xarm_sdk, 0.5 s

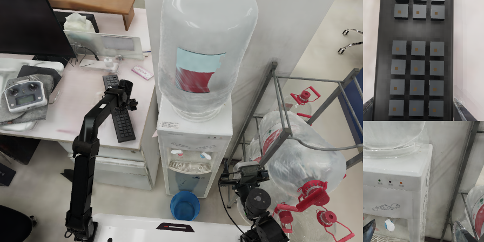R 246 -231 198, 97 17 -17, 17 -99 0, 88. L 550 310 32, 34 35 -87, 42 -89 -19, 81. Camera -81 -44 932, 55 3 -84, 8 -100 1
right.set_servo_cartesian([245.6, -230.8, 197.7, -178.6, -80.2, 8.4])
right.set_gripper_position(850)
left.set_servo_cartesian([550.4, 310.5, 32.4, -167.4, -27.0, 19.6])
left.set_gripper_position(788)

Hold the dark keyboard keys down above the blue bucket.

right.set_servo_cartesian([246.5, -186.0, 225.9, -168.1, -72.9, 4.1])
left.set_servo_cartesian([518.8, 300.1, 107.2, -173.0, -30.4, 19.8])
left.set_gripper_position(388)
